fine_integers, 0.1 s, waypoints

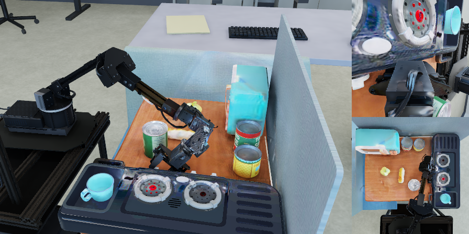R 338 -169 25, -67 -13 -73, -74 3 67, 36. Camera 462 -796 598, -11 83 -55, 99 13 -1
33835,-16880,2500,17579,-17269,-5463,3566

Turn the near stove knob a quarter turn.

33659,-16902,2798,17621,-17043,-5501,2924
